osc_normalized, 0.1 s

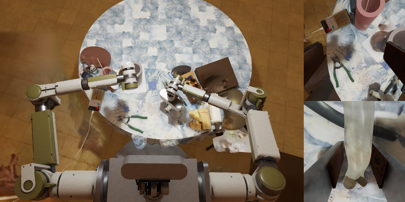R 468 -116 21, 10 -8 -99, -64 -77 0, 34. L 502 189 283, 19 29 -94, 83 -56 0, 83. Camera 20 10 1358, 33 0 -94, 1 -100 1

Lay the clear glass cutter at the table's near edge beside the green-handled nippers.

[0.000, 0.000, 0.000, 0.000, 0.000, 0.000, 1.00, 0.018, 0.002, 0.022, 0.004, -0.024, -0.001, -1.00]
